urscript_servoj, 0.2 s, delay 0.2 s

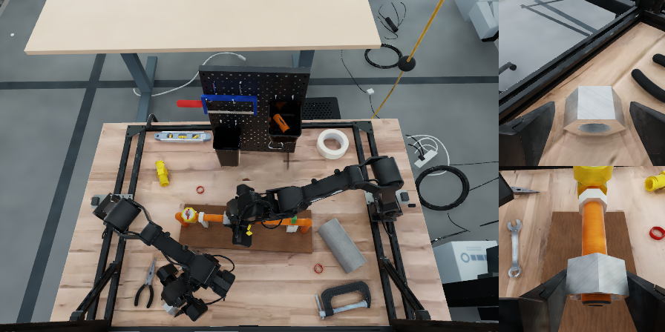R joints 7 111 73 -3 8 8, -44 61 111, 5 75 -66, 100 -6 0, 42. L joints -31 129 81 -59 51 114, -293 241 26, -56 58 -59, 72 69 -1, 63. Camera -314 -31 1029, 45 2 -89, 0 -100 -3
servoj([0.1266, 1.9447, 1.2723, -0.0510, 0.1413, 0.1339]) # right
rq_move(121) # right
servoj([-0.5361, 2.2532, 1.4115, -1.0354, 0.8973, 1.9851]) # left
rq_move(54) # left

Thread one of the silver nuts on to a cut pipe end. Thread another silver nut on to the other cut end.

servoj([0.1205, 1.9704, 1.3138, -0.0624, 0.1367, 0.1296]) # right
rq_move(164) # right
rq_move(52) # left
